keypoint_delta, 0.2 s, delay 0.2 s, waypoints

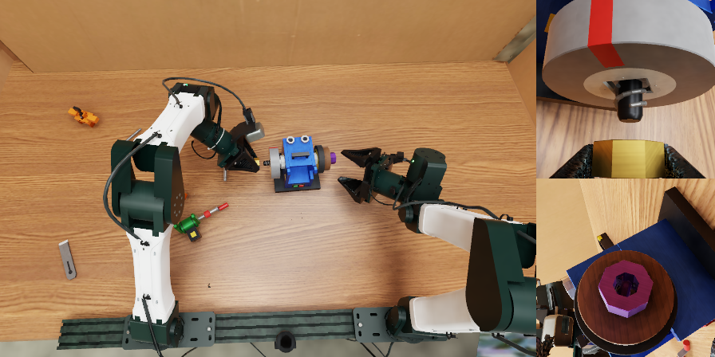R 191 679 297, -76 36 54, 5 86 -51, 72. L -31 699 313, 74 61 -29, 7 -50 -86, 29. Camera 785, 1 93 37, 100 -1 0

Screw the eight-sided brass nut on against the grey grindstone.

R488503511502497503503505498 L500500500498514525502486475
